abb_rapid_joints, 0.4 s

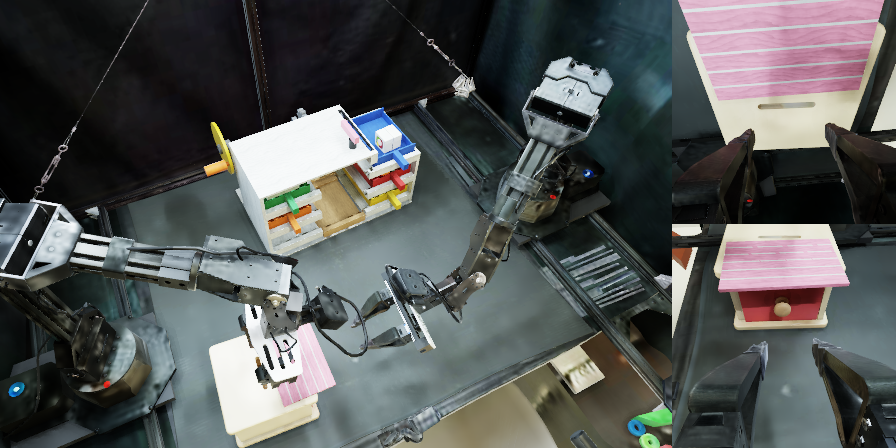R joints 29 18 27 -117 37 137, -163 45 112, 9 92 -38, 100 -9 1, 34. L joints -28 -1 17 -5 85 -24, -151 221 157, 1 21 -98, -100 6 0, 58. Camera -447 227 889, 54 -25 -80, -43 -90 0
T_ROB_R: MoveAbsJ [29.2,18.3,26.6,-117.3,37.4,137.5], vmax, fine, tool0;
T_ROB_R: g_MoveTo 34.0;
T_ROB_L: MoveAbsJ [-27.6,-1.1,16.9,-4.9,85.0,-24.4], vmax, fine, tool0;
T_ROB_L: g_MoveTo 58.4;

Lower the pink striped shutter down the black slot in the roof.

T_ROB_R: g_MoveTo 34.3;
T_ROB_L: MoveAbsJ [-27.6,-2.3,16.1,-4.9,86.2,-24.7], vmax, fine, tool0;
T_ROB_L: g_MoveTo 59.7;
